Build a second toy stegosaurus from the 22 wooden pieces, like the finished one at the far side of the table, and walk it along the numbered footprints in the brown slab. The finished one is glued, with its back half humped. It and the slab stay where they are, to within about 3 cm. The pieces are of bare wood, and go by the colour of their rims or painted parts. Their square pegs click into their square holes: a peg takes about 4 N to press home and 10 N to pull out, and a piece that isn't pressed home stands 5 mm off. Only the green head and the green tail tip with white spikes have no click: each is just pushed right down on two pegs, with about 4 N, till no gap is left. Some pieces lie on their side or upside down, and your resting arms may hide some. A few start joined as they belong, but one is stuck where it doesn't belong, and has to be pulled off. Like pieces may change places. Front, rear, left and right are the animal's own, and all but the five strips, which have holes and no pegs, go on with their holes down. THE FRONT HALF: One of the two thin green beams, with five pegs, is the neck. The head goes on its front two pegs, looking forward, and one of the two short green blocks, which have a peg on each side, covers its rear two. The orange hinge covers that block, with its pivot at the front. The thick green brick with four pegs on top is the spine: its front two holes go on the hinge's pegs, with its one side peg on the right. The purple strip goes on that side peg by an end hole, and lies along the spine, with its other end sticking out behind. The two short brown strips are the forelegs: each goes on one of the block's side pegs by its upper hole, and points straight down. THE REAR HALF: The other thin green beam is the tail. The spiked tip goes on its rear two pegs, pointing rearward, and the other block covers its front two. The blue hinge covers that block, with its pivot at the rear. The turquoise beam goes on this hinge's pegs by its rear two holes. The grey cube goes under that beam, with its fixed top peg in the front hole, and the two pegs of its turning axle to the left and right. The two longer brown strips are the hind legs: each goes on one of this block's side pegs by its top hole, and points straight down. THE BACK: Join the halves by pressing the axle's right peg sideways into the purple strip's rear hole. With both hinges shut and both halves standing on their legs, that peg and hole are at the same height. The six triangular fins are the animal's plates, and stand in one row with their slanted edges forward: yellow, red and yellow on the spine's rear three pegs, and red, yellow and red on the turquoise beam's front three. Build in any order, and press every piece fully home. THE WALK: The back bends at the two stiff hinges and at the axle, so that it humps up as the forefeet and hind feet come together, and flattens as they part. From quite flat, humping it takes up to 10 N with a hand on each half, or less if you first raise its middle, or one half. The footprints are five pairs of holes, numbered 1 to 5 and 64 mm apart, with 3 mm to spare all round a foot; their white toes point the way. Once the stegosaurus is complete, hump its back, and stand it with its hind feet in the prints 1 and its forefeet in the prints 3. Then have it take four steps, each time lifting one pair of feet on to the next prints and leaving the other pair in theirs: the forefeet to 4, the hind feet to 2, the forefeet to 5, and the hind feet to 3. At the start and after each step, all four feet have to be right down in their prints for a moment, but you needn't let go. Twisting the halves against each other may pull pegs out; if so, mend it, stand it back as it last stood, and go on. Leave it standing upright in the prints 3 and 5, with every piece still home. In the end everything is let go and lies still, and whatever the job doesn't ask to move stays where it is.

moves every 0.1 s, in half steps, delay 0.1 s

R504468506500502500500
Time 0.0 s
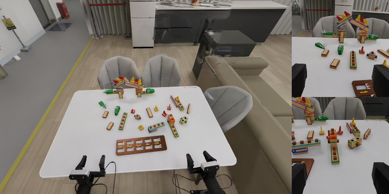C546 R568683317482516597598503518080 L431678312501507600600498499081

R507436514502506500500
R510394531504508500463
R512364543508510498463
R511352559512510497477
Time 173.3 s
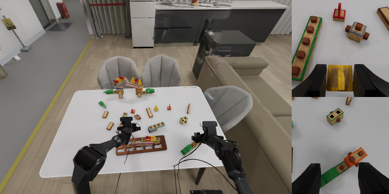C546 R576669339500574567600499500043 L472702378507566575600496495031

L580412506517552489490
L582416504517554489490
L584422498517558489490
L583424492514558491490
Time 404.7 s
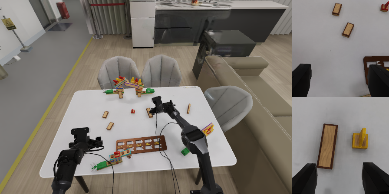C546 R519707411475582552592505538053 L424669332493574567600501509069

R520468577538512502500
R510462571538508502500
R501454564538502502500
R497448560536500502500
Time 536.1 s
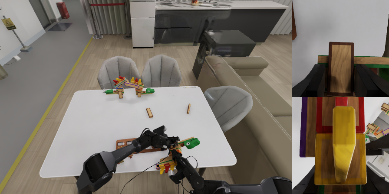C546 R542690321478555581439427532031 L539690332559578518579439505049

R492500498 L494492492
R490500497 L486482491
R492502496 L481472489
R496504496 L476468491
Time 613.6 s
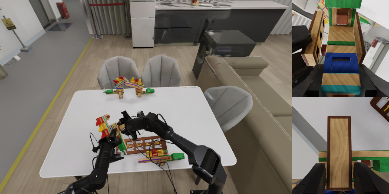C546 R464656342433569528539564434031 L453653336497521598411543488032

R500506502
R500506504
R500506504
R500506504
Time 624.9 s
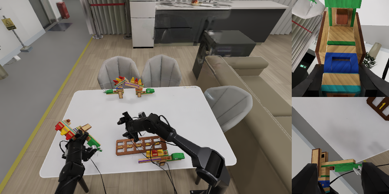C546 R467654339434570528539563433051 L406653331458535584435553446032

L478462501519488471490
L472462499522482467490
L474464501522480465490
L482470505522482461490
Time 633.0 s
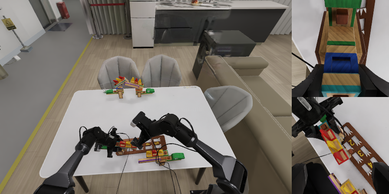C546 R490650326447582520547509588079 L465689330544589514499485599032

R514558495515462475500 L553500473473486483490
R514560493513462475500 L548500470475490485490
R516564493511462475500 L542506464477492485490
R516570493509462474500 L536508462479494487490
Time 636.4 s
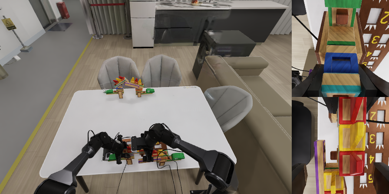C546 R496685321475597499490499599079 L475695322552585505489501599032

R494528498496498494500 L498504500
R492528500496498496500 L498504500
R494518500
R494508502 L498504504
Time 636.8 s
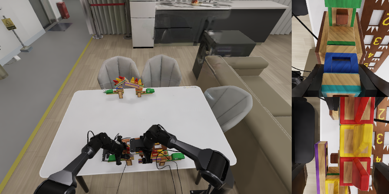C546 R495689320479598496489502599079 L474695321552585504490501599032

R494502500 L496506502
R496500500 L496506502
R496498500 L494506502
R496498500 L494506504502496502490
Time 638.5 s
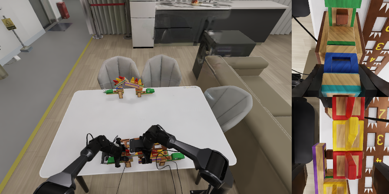C546 R495690320478598496489502599079 L473698319551586505488501599032

hold
hold
R498510500502498498500 L500502498
R494520500 L502504494
R494524500 L502504494498500502490
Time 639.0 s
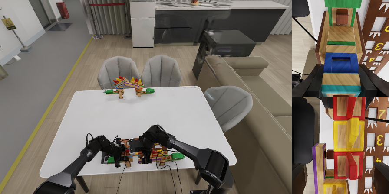C546 R494690320478597496489501599079 L473698319551586506488500599032

R498524502 L502504494
R500522502 L500502496
R500520502 L500502496
R498520502 L500502496
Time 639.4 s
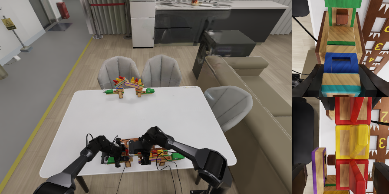C546 R493693320478597496488501599079 L473698319551586506488501599032

R498520502 L500502496
R498520502 L500502496
R500516502 L500502496
R502512502 L500502496
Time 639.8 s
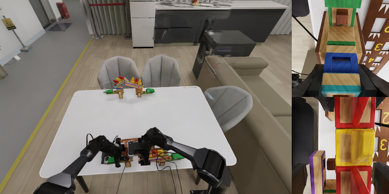C546 R493695320478597497488501599079 L473698319551586506487501599032

R502510502 L500502496
R502510502 L502502496
R504510502 L502502496
R502510502
R502508500
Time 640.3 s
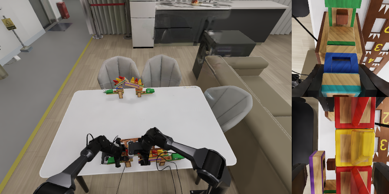C546 R492695320478597497488501599079 L473698319551586506487501599032

R502508500
R502508500
R502506500
R502506500
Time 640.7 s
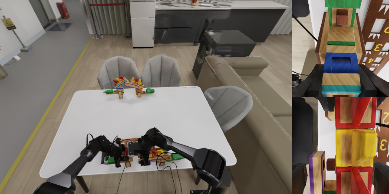C546 R492696320478598498488500599079 L473698319551586506487501599032

R502502498
R500488500
R500486500
R500486500
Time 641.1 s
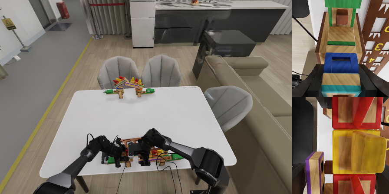C546 R493698320480598496488501599079 L473698319551586506488500599032

R500488500 L498502498
R500488500 L496502496496496498490
R500488500 L498502496
R500492500 L498502496
R500494500 L498502496
R498496500 L496502498
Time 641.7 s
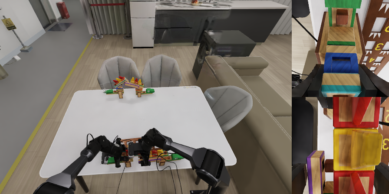C546 R493697320479598497488501599079 L473698319551586506488500599032

L496502498
L498502498
hold
L498502498
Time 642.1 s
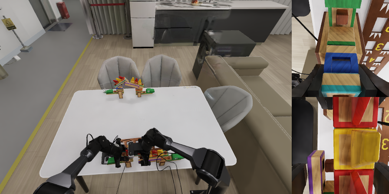C546 R493697320479598497488501599079 L473698319551586506487501599032

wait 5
L498502496500502502490
L500502496
L500502496
hold
hold
hold
hold
L498502498502506502490
L498502498502506504490
L498502498502506504490
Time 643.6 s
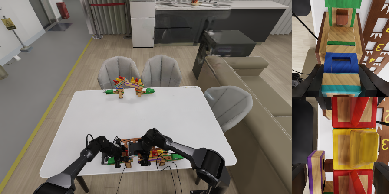C546 R493697320479598497488501599079 L473698319551586506487501599032

hold
hold
hold
hold
R500496500500500500474
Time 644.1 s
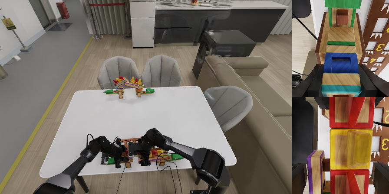C546 R493697320479598497488501599079 L473698318550586505488501599032

R500492500500500500474
R500494498500500500484
R500494498500498500492 L498500506
R502494498500498500492 L498500508
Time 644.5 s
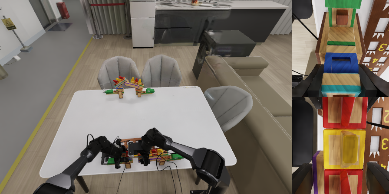C546 R493696320479598497489501599062 L473698318550586504490501599032

R502494500500498500492 L498500506
R502494498 L498500506
R500494498 L498500506
R500496498 L500500506
R500496500 L500500504
R500496500 L500500504
R498496500 L500500504
R498496500 L500500504
R498496500 L500500504
R500496500
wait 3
R500496500500500500520 L498500502500500500532
R500494500500500500520 L496500502500502502532
R502492500498502500512 L494494502500502500526
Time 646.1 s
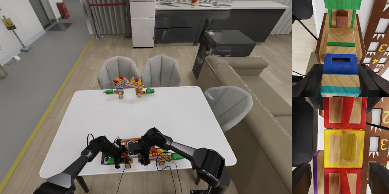C546 R493694320478598497486500599079 L472699318548587502491503600056

R508502498496504496500 L494478502504500498507
R510502499496504496500 L490464501
R510498501498506496500 L488452499
R510496503498506498500 L488440499504502494500
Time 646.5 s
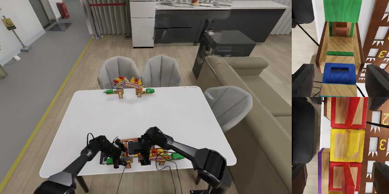C546 R493692319478598496486501599079 L469698318547588502490503599062

R510494504498506496500 L488438497504502494500
R512490505498506496500 L488438495504502494500
R514486505498506498500 L488440495504500494500
R516482507502508500500 L486434497512496497500
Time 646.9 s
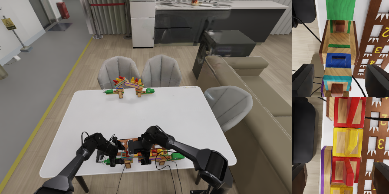C546 R493688319478597496485501599079 L466692318547588502491503600062

R516480509504508502500 L484426499520492497500
R513480511504510504500 L468450498518494499500
R513482511504510504500 L454478500514498499500
R515466513506512508500 L452516496504504498500
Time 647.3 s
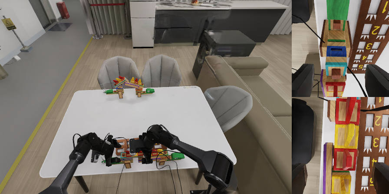C546 R494682319474596499486497599079 L460686318546588510485497599062

R519452513507514512500 L458542490498510496500
R525440513507522516500 L479550489494512492500
R529434512507528520500 L494548492495510490500
R526454509503526516500 L504530498501506490500
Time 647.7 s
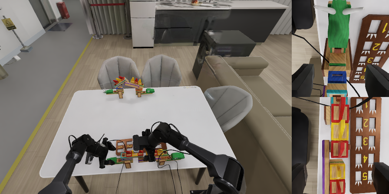C546 R498669319464593507492489599079 L454695316547588503491502600062

R532460508497532516500 L512526503502502492500
R538464508493540518500 L516528503504502494500
R530482510493534512500 L516518503504502494500
R529486512491536514486 L518516503504502494500
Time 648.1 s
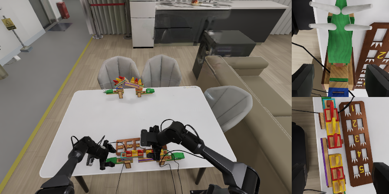C546 R504658318456589514507487599079 L453702316547588502491502600062

R533488512487542515486 L520514501504502494500
R539490512483548517492 L518508499504502494500
R539492512481552517500 L516500501504502494500
R535502514479552517500 L514492501504502494500
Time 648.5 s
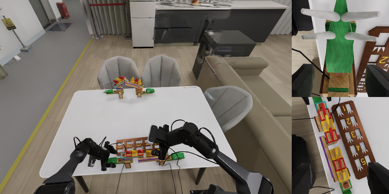C546 R511652317452585520527493596066 L454705316547588503491502600062

R533510516477552517500 L514490501502502494500
R531516518475552515500 L514490499502502494500
R529520519475552515500 L514490499502502494500
R525526519473552513500 L510490499
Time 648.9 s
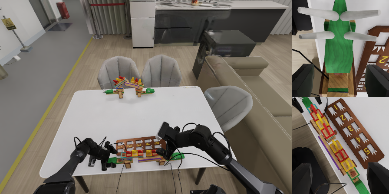C546 R519650317450583524550505587066 L455704316548588503491502600062

R525532519473550513500 L508492498
R511532521480536509500 L504494496
R509532522480534507500 L502494496
R507532524480534507500 L502496496
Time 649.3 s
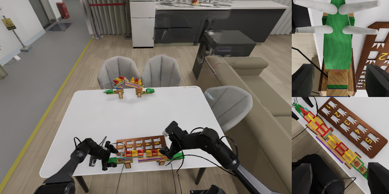C546 R523651316450582526564515575066 L456704317549587504491501600062

R509534524480534507500
R503532524482526505500
R501532524484526505500
R503534524482526505500
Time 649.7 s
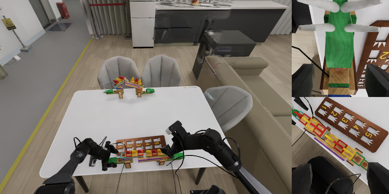C546 R526652316450582527572522566066 L456703316549587503492501600062

R505538524480530505500
R505536524480530505500
R501534524484524503500
R497530524488516501500
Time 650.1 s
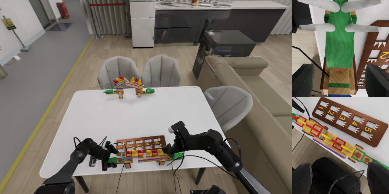C546 R528653316451583527578528556066 L456703316549587503492501600062

R493528524492512500500
R493526524492510500500
R491526524492510500500
R491526524492508500500
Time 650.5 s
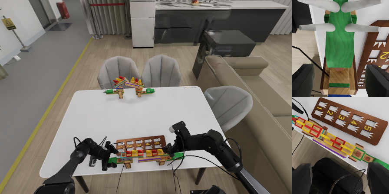C546 R528654316451583527579529555066 L456703316549587503492501600062

R491524522494508500500
R493518520496506500500
R495510512
R498502506
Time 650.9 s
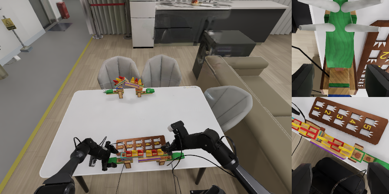C546 R527657319452584526581530551066 L456703316549587503492501600062

hold
hold
R510506501494512504500
R518514501486526505500
R524522501478536509500
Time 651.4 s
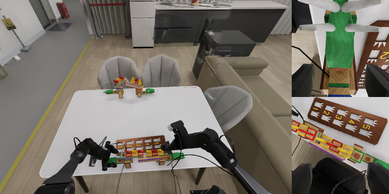C546 R528658319453584526583532545066 L456703316549587503492501600062

R524522499475540511500
R524522497477540511500
R522520497477538511500
R522522497477538511500
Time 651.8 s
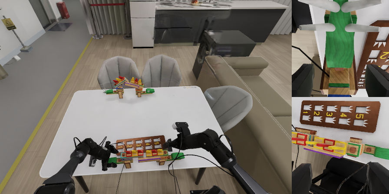C546 R532663320456586525590540519066 L456703316549587503492501600062

R520522497475538511500
R520524495475538511500
R518526495475538511500
R518528495473538511500
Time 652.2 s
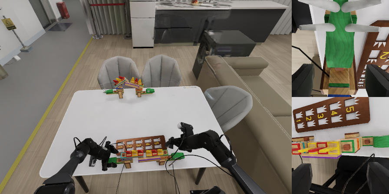C546 R535668321457587523589545493066 L456703316549587503492501600062

R516528495473538511500
R514530497474538509500
R512534497472538509500
R512538497470536508500
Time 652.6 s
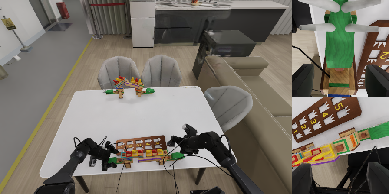C546 R538672321458588521582547467066 L456703316549587503492501600062

R510540497468536508500
R508542496468536508500
R508542496468536508500
R506544494465536510500
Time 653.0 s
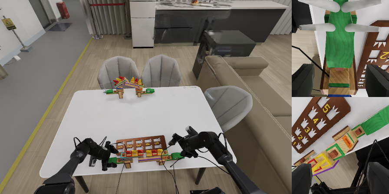C546 R540679322458589517570543443066 L456703316549587503492501600062

R504544494465534510500
R502546494465534510500
R502546494463534510500
R500548492463534510500
